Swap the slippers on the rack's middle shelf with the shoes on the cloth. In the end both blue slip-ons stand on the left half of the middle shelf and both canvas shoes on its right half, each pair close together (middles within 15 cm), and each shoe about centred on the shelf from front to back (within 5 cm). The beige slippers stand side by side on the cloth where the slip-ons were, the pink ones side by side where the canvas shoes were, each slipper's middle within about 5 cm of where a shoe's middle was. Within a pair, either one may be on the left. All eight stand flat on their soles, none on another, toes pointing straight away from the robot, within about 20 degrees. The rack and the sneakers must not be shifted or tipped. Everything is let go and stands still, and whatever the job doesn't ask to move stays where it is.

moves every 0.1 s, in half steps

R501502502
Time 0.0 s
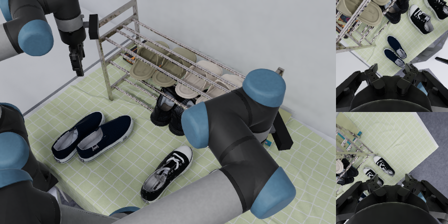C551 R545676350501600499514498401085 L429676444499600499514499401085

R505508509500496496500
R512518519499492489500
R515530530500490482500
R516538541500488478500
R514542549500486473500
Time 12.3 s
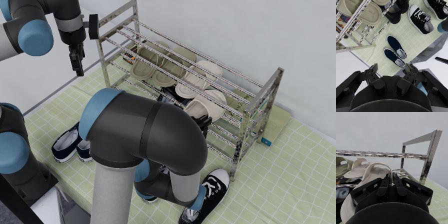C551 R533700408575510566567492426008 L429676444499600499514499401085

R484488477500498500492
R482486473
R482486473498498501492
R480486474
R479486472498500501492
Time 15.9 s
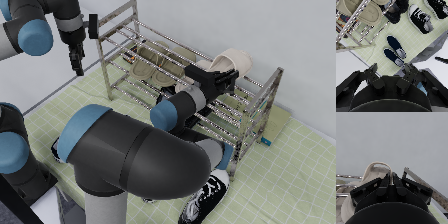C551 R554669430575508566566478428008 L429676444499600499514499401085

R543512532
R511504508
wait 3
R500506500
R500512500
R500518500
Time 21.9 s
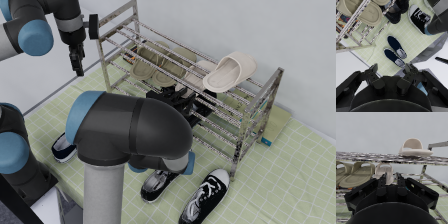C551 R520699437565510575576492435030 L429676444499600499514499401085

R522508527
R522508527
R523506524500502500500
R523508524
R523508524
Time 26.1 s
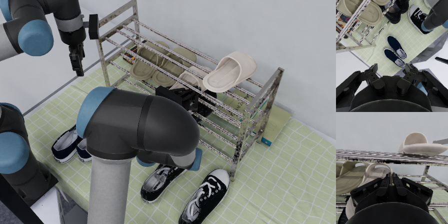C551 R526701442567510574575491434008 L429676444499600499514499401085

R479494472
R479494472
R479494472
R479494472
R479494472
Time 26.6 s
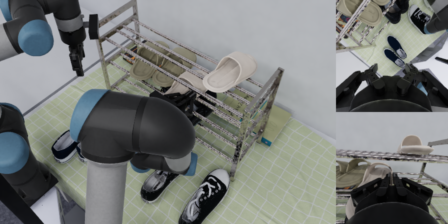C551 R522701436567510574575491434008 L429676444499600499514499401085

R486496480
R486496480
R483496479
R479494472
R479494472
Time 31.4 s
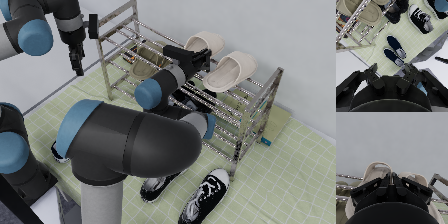C551 R533669454564512576577480439008 L429676444499600499514499401085

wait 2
R500508500
R500514500
R501520502
R499520503
R500514500499498498523
R499508498499500498523
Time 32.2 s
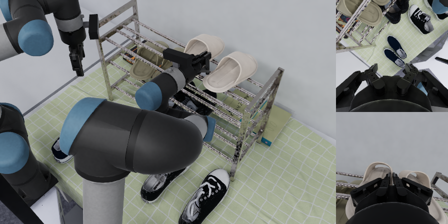C551 R533672454564512576577479439013 L429676444499600499514499401085

R500504500500500500523
R500502500500500500511
hold
hold
hold
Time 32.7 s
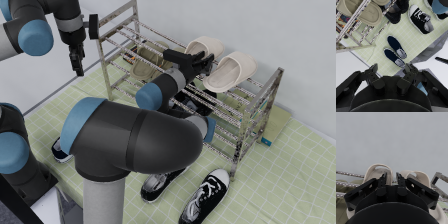C551 R533672454564512576577479439030 L429676444499600499514499401085

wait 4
R475474472
R451446442
R446436429491498509500
R458448438479496517500
R473454442472492521500
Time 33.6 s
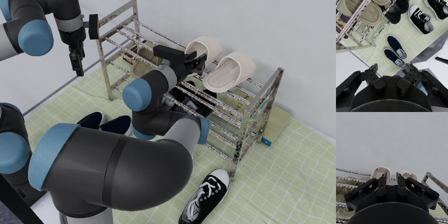C551 R525663443561522576579479443030 L429676444499600499514499401085

R480450438472490521500
R494444434474486520500
R502440432476484519500
R504460455486488512500
R501482479496494504500
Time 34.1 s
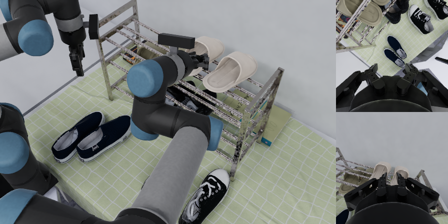C551 R523652430549543576587481454030 L429676444499600499514499401085

R500498500
hold
hold
hold
R506504495498502501500
R515522481490502503500
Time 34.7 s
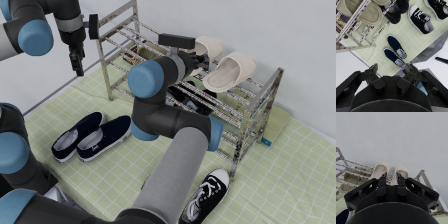C551 R524653429549544575587481454030 L429676444499600499514499401085

R532552461479504504500
R543582438468504507500
R552606416461506511500
R549624393455506518500
R543640373451506523500
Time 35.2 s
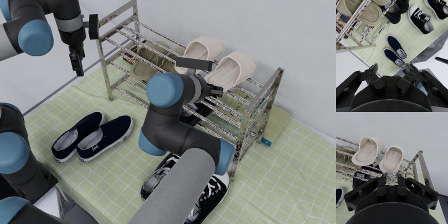C551 R533671415548564560587476457030 L429676444499600499514499401085

R528652356450506530500
R511654344452506533500
R489652340455506539500
R469646341459506543500
R450636348463508546500
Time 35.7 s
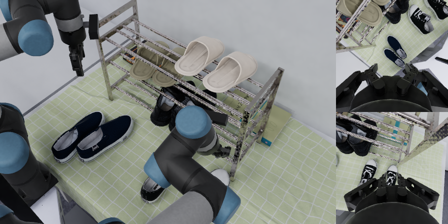C551 R533709376524594525591488460030 L429676444499600499514499401085

R437620362469508545500
R429602381475508544500
R426584403482506540500
R433568424488506535500
R446548447493504526500
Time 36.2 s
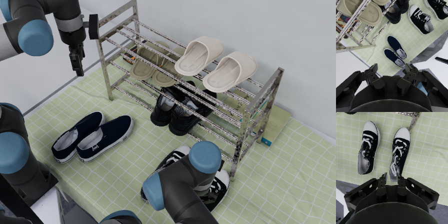C551 R518730352494599509589509456030 L429676444499600499514499401085

R466528468495504516500
R484512486496502506500
R494504496
hold
hold
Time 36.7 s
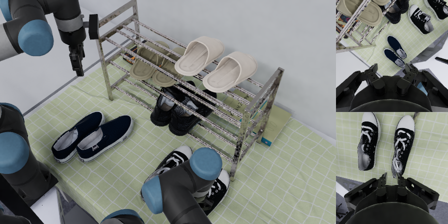C551 R515732350489599507588513454030 L429676444499600499514499401085

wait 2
R498514501
R496526502
R495534503
R495532503
R496532504
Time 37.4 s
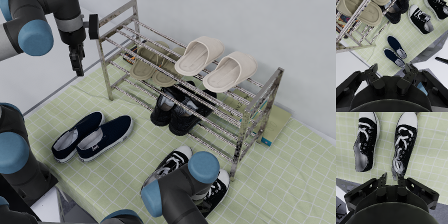C551 R514738350489599507588513454030 L429676444499600499514499401085

R496532504
R496534504
R496524502
R496524502
R496526502
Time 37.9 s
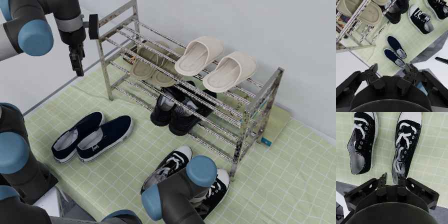C551 R514744351489599507588513454030 L429676444499600499514499401085

R495534503
R496534504
R496534504
R496522502
R496520502
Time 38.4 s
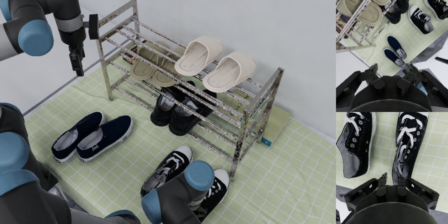C551 R513751351489599507588513454030 L429676444499600499514499401085

R496522502
R499524498
R501516493
R502508495500502500470
R501504497500502500470
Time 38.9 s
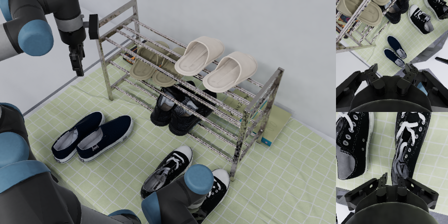C551 R513754351489599507588513454021 L429676444499600499514499401085

R500502500500500500472
R500500500501500502487
R500500500500500500494
R500500500500500500494
R500500500500500500494
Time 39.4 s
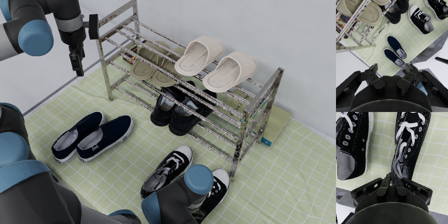C551 R513754351489599507588513454006 L429676444499600499514499401085

hold
hold
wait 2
R494492492
R487482484
R485464479
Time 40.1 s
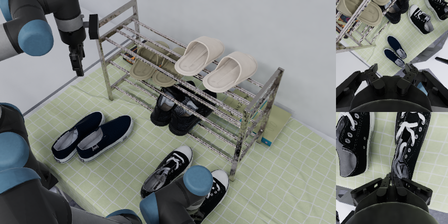C551 R511752349489599507587513453006 L429676444499600499514499401085

R485450479
R485422496
R488400515
R485388532501502497494
R482388536501504497494
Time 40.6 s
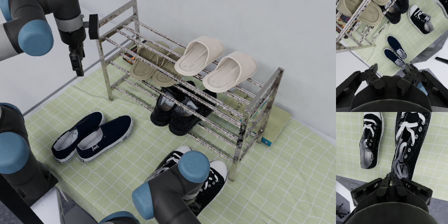C551 R507733350489599507587513453006 L429676444499600499514499401085

R480390539501506497494
R479390542500508500494
R477392543500508500494
R475394544500508500494
R475394544502508499494
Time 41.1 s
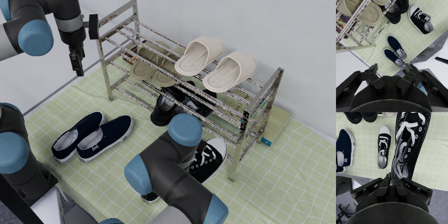C551 R502709359490599507584513448006 L429676444499600499514499401085

R475394544502508499494
R485432528
R494470514
hold
hold
R501496502
R501496502
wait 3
R513496516
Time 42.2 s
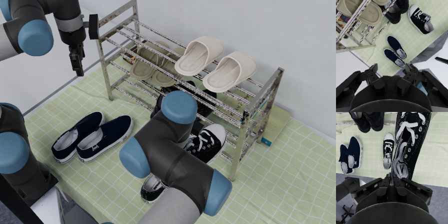C551 R500698364490599508583513445006 L429676444499600499514499401085

R546494555
R585498603
R610510633
R608524629
R578524593
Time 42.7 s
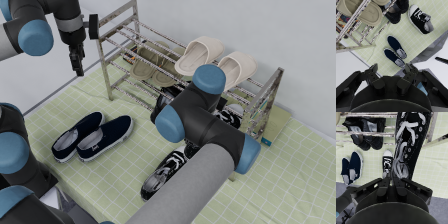C551 R519700388490599508583513445006 L429676444499600499514499401085

R540514543
R512504510
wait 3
R504502504
R510504511
R513504516
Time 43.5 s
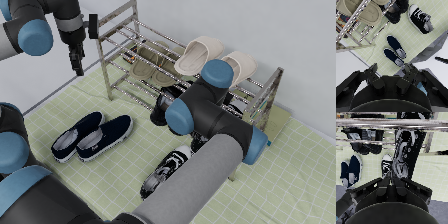C551 R523701392490599508583513445006 L429676444499600499514499401085

R513504516
R513504516
R513504516
R514504520
R515504521
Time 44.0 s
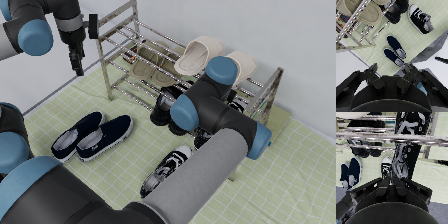C551 R526702396490599508583513445006 L429676444499600499514499401085

R515506521
R513504518
R512504514
R511502512
R511504512
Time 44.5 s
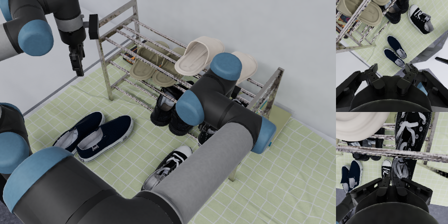C551 R529702400491599509583513445006 L429676444499600499514499401085

R510504511
R507506510
R506504508
R506504508
R506504508
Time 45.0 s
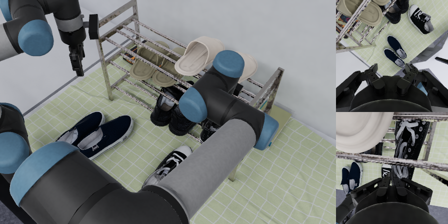C551 R531702402491599509583513446006 L429676444499600499514499401085

R505504506
R504504504
R504504504
R504504504
R504504503
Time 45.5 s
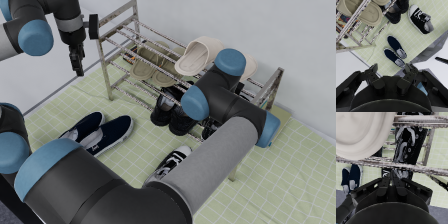C551 R532702403491599509583513446006 L429676444499600499514499401085

R503504501
R504504503
R504504503
R504504503
R504502503
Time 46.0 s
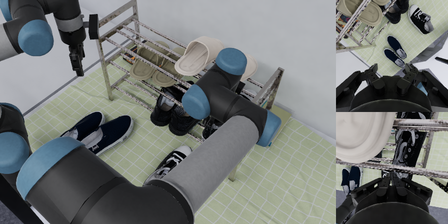C551 R533702404491599509583513446006 L429676444499600499514499401085

R504502504
R504504503
R502504504
R502504504
R502504504
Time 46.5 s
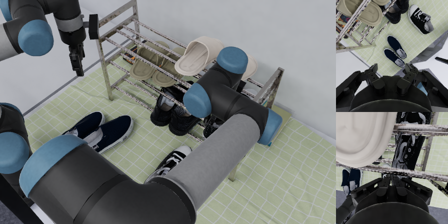C551 R533702405491599509583513445006 L429676444499600499514499401085

R503504501
hold
hold
hold
R500500500
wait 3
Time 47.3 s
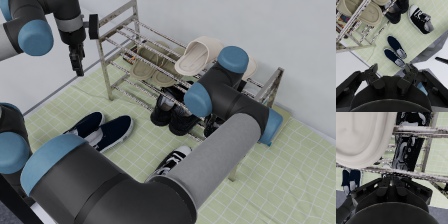C551 R534702405490599508583513445006 L429676444499600499514499401085

hold
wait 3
R500502500500500500518
R500502500500500500518
R500502500500500500518
R499502498500500500507
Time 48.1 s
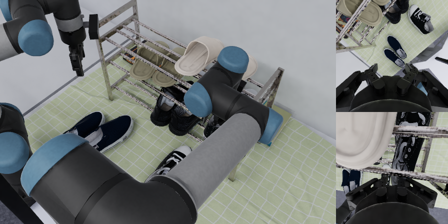C551 R534702405490599508583513445024 L429676444499600499514499401085

hold
hold
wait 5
R493454490
R487408482
R490384507
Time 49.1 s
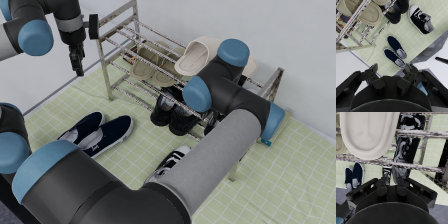C551 R532692404490599508583513445024 L429676444499600499514499401085

R501392538497500499500
R512408568496502497506
R517414579498504496506
R522424588498506496505
R523424589499508498500
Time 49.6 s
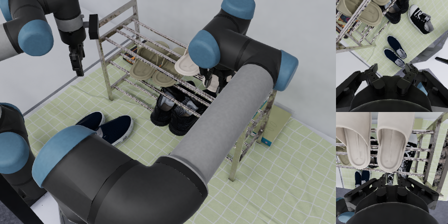C551 R535671419493599507582510443030 L429676444499600499514499401085

R523428594499508498500
R523430594501510497500
R524432596501510497500
R525432595501510497500
R515458562
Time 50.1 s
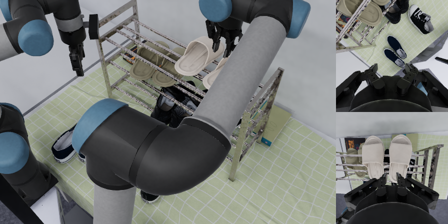C551 R541655440495600509577509437030 L429676444499600499514499401085

R505486527
R497504499
hold
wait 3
R499512503
R499524503
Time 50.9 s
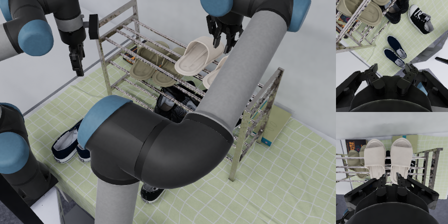C551 R541655442495600509577509437030 L429676444499600499514499401085

R499532503500502500500
R498530501
R498530501
R496530502500502500500
R497524499
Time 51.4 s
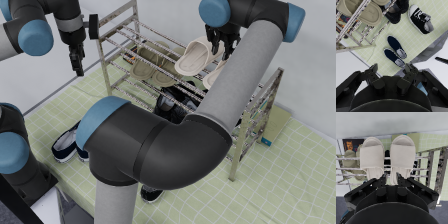C551 R541662443495600508576509436030 L429676444499600499514499401085

R497524499
R498526501
R499530503
R498530501
R498526501
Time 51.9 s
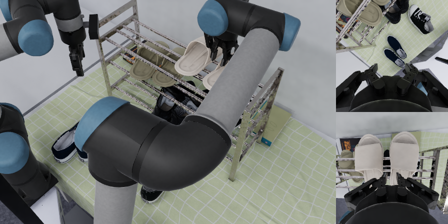C551 R541669443495600508576509435030 L429676444499600499514499401085

R498526501
R498526501
R498524501
R499518503
R500514504
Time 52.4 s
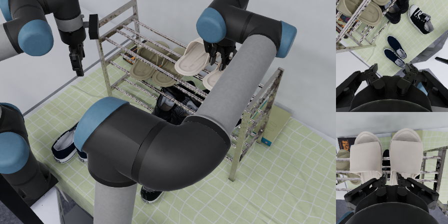C551 R541674444496600509576509435030 L429676444499600499514499401085

R504512507
R506510508
R505506506500502500470
R504504503500502500470
R503502501500500500472
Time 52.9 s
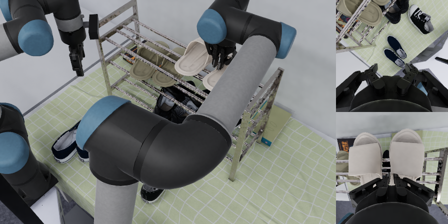C551 R541675445496600509575509435010 L429676444499600499514499401085

R502502499500500500488
R502502499500500500493
R500502500500500500493
R500502500500500500493
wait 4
R500490500
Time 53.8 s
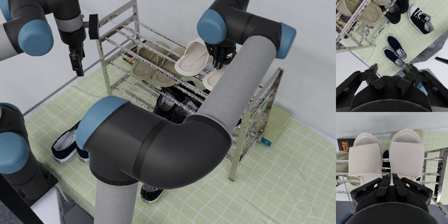C551 R541675445496600509575509435007 L429676444499600499514499401085

R500480500
R496446493
R491420487
R492436488
R496470496
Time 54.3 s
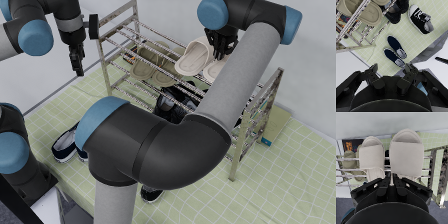C551 R540664443496600508575509435007 L429676444499600499514499401085

R499496498
R499496498
hold
R499496498
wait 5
R491498496
R466498481
R431496461
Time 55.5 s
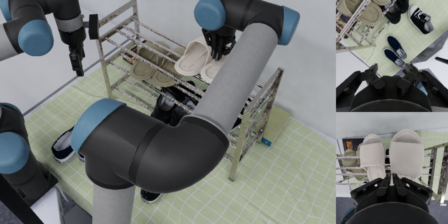C551 R537664441496600509575509435007 L429676444499600499514499401085

R397498438
R372502415
R354510392502498499493
R347522374
R347536362
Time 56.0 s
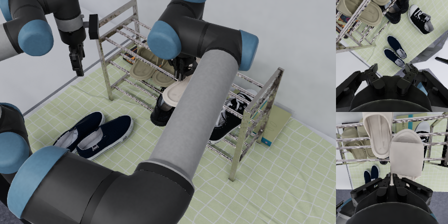C551 R506666418496599509576509436007 L429676444499600499514499401085

R356550353
R366560350503498501493
R385566356
R403568370
R426566389
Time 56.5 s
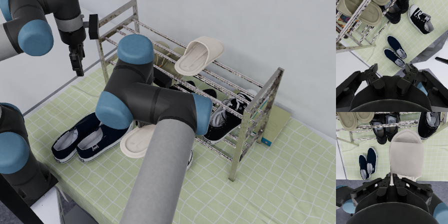C551 R478680385495599510577510437007 L429676444499600499514499401085

R446554415
R469536448
R485516479
R496504497
hold
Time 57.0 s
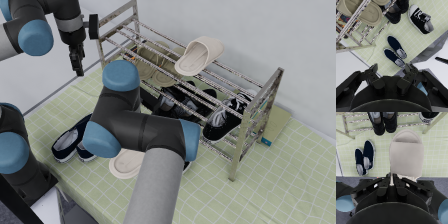C551 R473686376495599510577510437007 L429676444499600499514499401085

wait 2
R508510507
R528538520
R557578534
R588618541
R610646536497498499493
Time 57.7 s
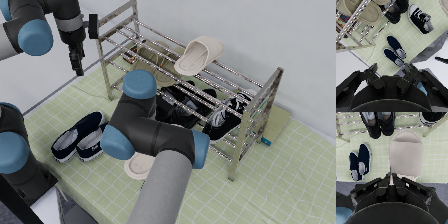C551 R484701382496599510577510437007 L429676444499600499514499401085

R623666521
R623674499
R616672473
R600658454497498499493
R580638442
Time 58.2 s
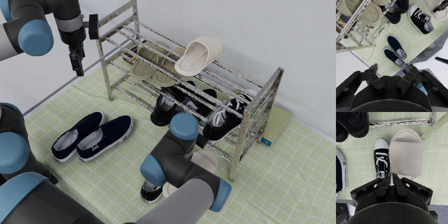C551 R510739379496600509578508438007 L429676444499600499514499401085

R558612442
R539584449
R521550467
R507522483
R500506496
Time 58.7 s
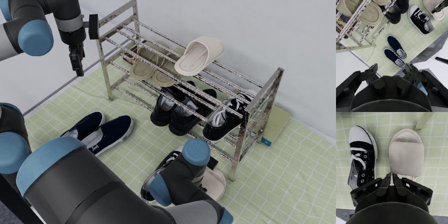C551 R517753371497600509578508438007 L429676444499600499514499401085

hold
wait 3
R499508498
R499516498
R500520500
R500520500
